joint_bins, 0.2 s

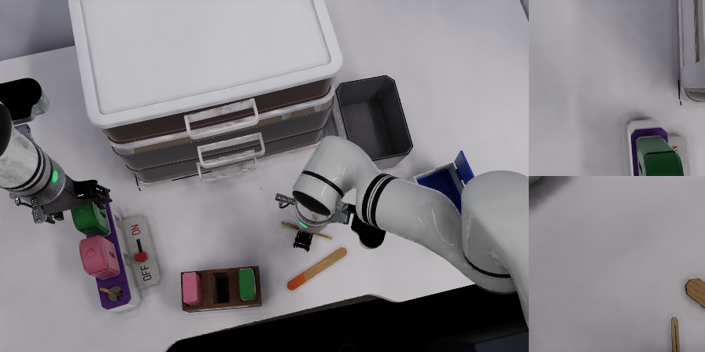R joints 63 120 -145 -31 67 57 -194, 321 -82 10, 0 0 -100, -87 49 0, 14. L joints -54 -94 98 61 -47 -99 -25, 392 249 187, 0 0 -100, 6 -100 0, 56. Camera 159 27 978, 27 -6 -96, -21 -98 0

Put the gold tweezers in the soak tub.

128 129 128 131 128 127 126 0 128 128 128 128 128 128 128 233
